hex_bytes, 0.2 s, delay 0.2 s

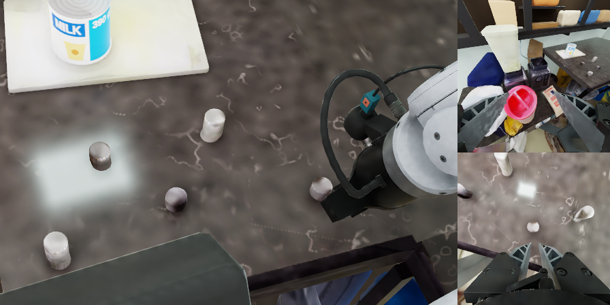R 223 653 392, -12 96 26, 82 -5 57, 13. L -456 488 90, 2 58 82, 100 0 -2, 83. Camera 692, 11 82 56, 99 -13 0

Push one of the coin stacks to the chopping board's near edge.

8627F7861800800800DAF800800800800800800000
